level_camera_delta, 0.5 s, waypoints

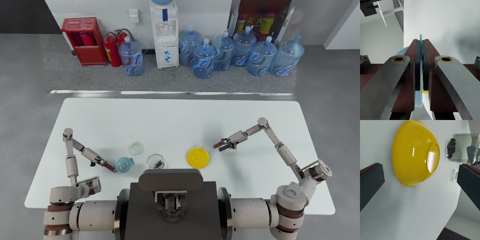R 221 1219 545, -81 54 -23, -52 -84 -14, 76. L -417 1232 423, 82 35 -46, -16 90 41, 2. Camera 1305, 0 85 53, 100 1 0

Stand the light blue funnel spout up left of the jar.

R500500500500500500502 L493541497497499502498
